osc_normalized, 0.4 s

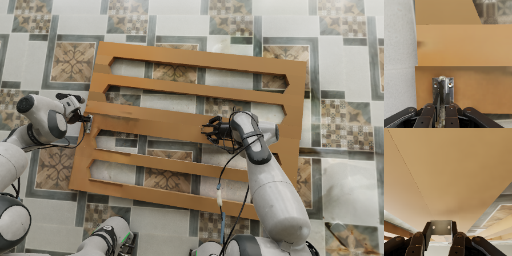R 584 -81 57, -7 79 -61, -100 -7 2, 33. L 502 531 55, 0 0 -100, 7 -100 0, 12. Camera 477 -104 1003, 11 9 -99, 22 -97 -6

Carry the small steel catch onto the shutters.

[0.002, -0.001, -0.001, 0.000, 0.000, 0.000, 1.00, -0.001, 0.000, -0.002, 0.000, 0.000, 0.000, 0.89]
